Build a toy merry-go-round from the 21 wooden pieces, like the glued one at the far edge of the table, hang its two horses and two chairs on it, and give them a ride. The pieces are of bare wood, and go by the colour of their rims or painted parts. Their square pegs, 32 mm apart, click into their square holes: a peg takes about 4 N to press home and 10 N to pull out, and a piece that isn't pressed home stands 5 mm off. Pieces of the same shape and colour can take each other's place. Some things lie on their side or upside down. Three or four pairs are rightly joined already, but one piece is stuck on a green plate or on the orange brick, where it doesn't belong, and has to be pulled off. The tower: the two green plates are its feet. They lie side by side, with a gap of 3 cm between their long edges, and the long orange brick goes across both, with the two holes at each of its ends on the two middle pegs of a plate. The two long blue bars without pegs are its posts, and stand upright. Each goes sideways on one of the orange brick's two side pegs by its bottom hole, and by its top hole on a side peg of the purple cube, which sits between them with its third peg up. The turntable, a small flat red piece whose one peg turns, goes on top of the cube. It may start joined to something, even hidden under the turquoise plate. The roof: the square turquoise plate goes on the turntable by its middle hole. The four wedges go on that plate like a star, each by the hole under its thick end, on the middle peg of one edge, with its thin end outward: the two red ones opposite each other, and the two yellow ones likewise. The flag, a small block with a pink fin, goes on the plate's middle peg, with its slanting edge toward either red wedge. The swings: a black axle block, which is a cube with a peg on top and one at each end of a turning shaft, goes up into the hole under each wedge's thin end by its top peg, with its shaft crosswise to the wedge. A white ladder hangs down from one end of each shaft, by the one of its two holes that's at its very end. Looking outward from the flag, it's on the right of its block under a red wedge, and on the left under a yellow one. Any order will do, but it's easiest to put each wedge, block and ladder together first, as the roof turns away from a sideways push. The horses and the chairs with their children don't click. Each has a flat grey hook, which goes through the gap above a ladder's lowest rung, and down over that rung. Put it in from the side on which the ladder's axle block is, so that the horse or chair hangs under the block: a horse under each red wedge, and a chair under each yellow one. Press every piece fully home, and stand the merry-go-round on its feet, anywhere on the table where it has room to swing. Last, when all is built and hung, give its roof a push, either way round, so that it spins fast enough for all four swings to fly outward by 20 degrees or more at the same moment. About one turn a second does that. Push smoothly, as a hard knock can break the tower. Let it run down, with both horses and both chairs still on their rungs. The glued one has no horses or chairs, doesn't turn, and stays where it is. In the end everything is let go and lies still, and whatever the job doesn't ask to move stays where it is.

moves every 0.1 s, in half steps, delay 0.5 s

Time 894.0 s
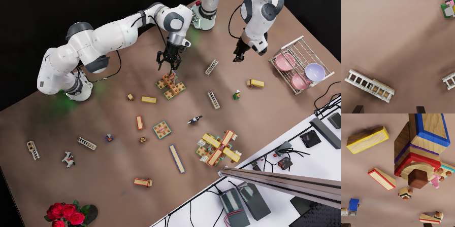C577 R486770373468568435590501456065e405699371 L589763395493600498486497401049e571663510

R515508495505504497500 L522498496504500494500
R515508495505504497500 L522498496504500494500
R515506495505502497500 L520498495504498494500
R512506496 L514498497504498496500
R506504499 L506498499
